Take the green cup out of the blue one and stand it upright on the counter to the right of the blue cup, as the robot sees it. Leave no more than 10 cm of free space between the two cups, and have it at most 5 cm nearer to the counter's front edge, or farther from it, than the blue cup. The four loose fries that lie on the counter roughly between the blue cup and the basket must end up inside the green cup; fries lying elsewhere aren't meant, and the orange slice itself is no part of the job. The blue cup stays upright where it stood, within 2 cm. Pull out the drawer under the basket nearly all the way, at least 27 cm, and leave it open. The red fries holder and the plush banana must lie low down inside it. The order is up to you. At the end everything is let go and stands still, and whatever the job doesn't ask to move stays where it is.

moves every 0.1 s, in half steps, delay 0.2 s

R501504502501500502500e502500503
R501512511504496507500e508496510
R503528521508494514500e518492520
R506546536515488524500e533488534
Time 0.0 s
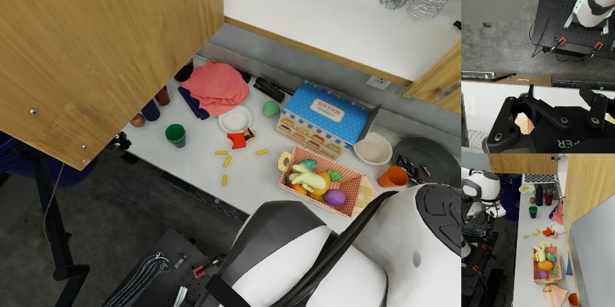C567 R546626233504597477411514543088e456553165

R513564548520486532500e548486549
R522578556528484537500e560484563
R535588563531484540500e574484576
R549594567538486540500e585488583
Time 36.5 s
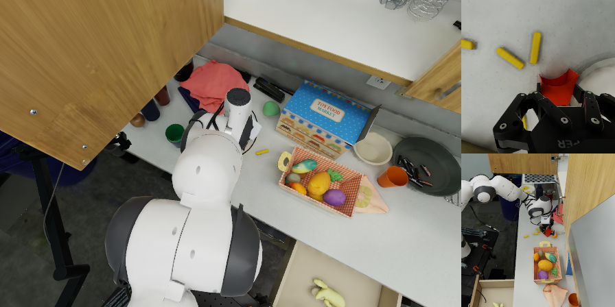C567 R506713355498599510480490597063e484586249

R495466491
R491432484
R493394463500498500490
R498362444502494499490
R512378415502482499490
R523406393502470499490
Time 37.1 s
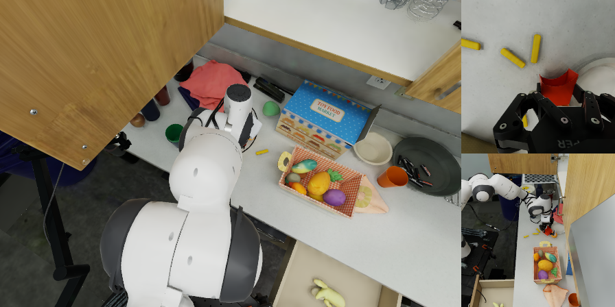C567 R505709355498600509480491598063e483584248

R528442390500466500490
R534468388501466502490
R534480392503466501490
R536484395504464500490
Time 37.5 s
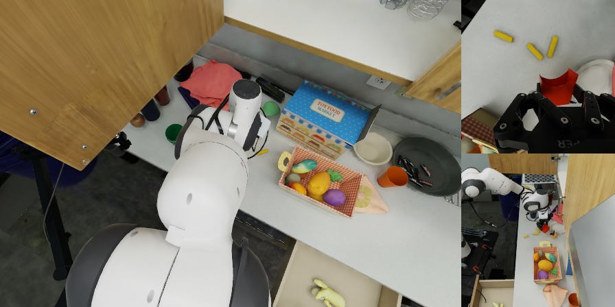C567 R509694344496600508467491594063e484572237

R525484422505474497490
R525482422505474497490
R524480420505472497490
R530478410506466499490
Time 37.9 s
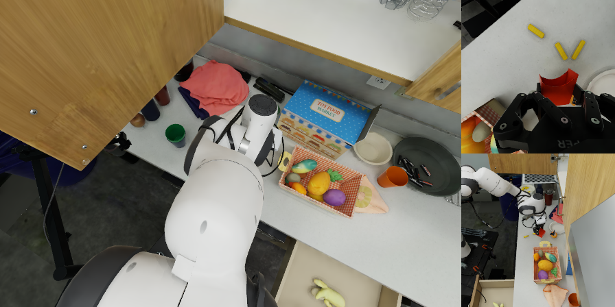C567 R515694331494600506452492587063e486567229

R525480426508474498490
R528478423508474498490
R531478419507472496490
R532480409505468497490
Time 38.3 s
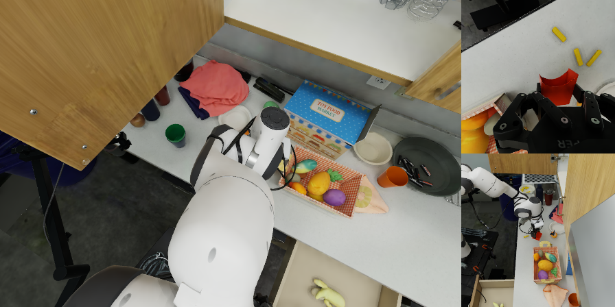C567 R520693320492600505440491579063e487563224

R525480426507476496490
R526480424507474496490
R529478420507472496490
R533480411507468496490
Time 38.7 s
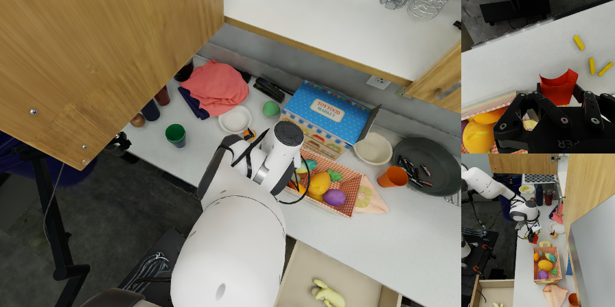C567 R525693310491599504429490570063e487560218

R528480427505476497490
R530480422505474497490
R531480419504472495490
R534480408504468495490
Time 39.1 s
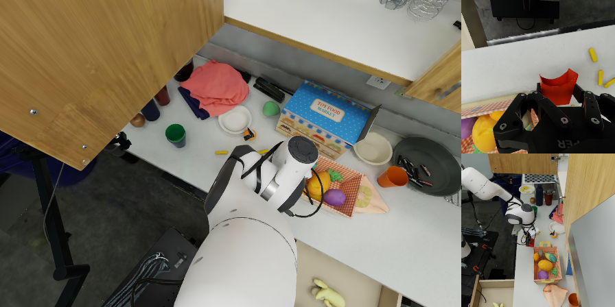C567 R530692301490599504420489560063e487558213

R527480421503476496490
R530480415503476496490
R531480412503472498490
R538480403503468498490
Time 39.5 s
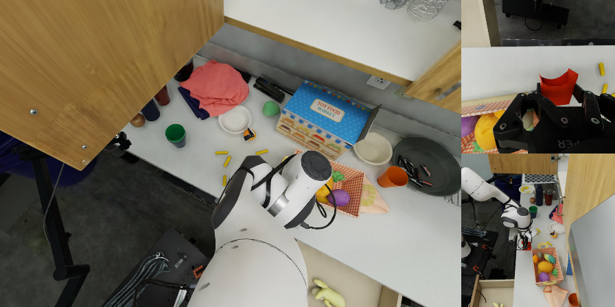C567 R535691290489599503412489546063e487556208

R529480420503476498490
R530480417503476496490
R527480416503472496490
R531480407503468496490
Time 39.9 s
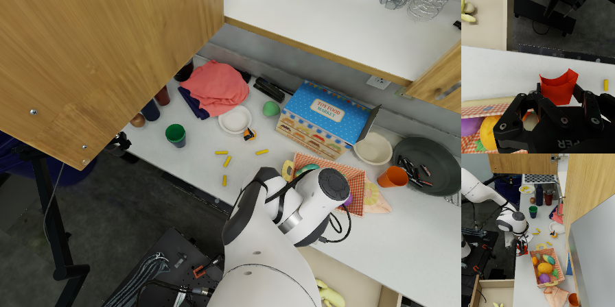C567 R541691279488599502406488533063e486555204

R525480422503476496490
R530480417503474496490
R530480415503470496490
R533482404502466495490
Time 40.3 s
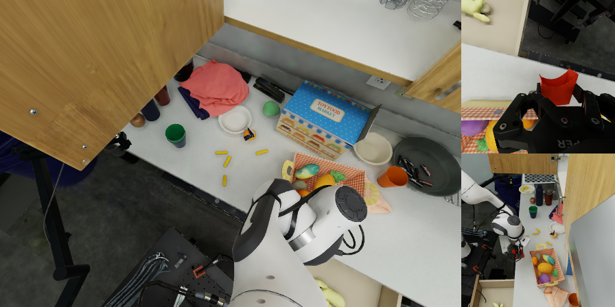C567 R546690269488599501403488519063e486554200

R526482419502474495490
R529484416499472494490
R529486413499468494490
R534488405499464494490
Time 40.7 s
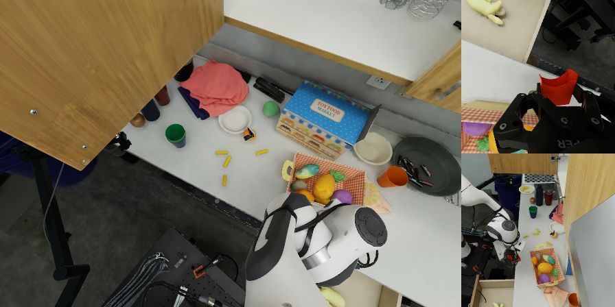C567 R552689259487599501401487505063e486553197

R538496399499460494490
R539502394499458494490
R532502409500462496490
R529514413500460496490
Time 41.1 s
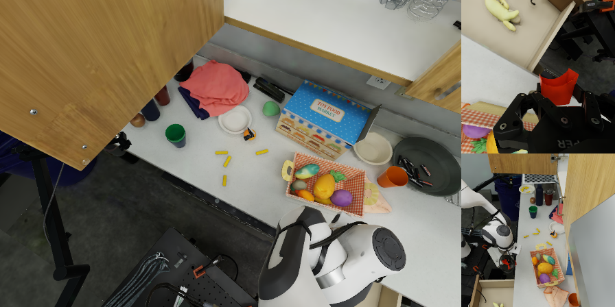C567 R557690247487599499402487488063e486553195

R530526417499456494490
R525528429497462495490
R528548434499466494490
R531564440499470494490
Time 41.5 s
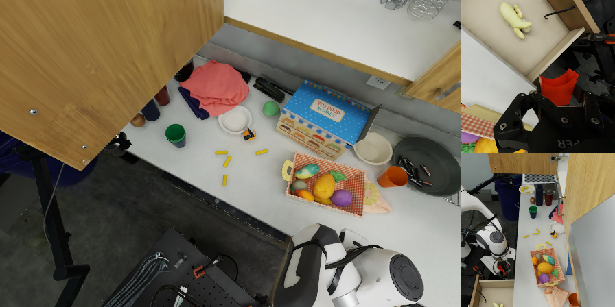C567 R562692236487599498406487468063e488553193

R532578439498470492490
R526568449497476495490
R521576459497478495490
R519580469499478494490
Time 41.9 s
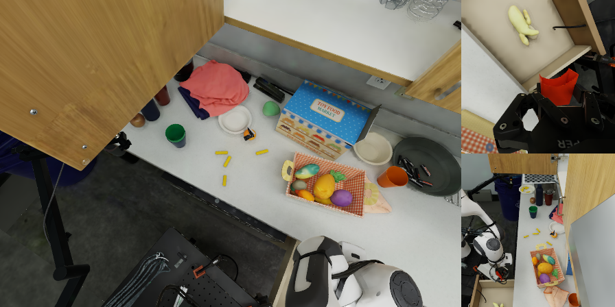C567 R565700228488599496412488454063e493555195

R519588473499476494490
R516574480500480496490
R514580483501480497490
R515582490503480496490
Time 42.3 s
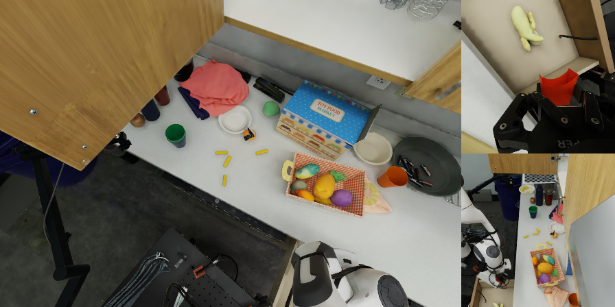C567 R567711223490599494417488445063e501558200

R518590492503478496490
R517576493502482495490
R517582493502482495490
R517584493502482495490
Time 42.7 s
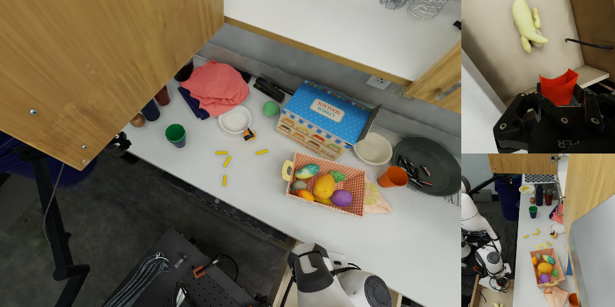C567 R567723221490599493424487437063e509564205

R517592493503480496490
R517576493503482496490
R518580495503488496490
R517582497502490495490
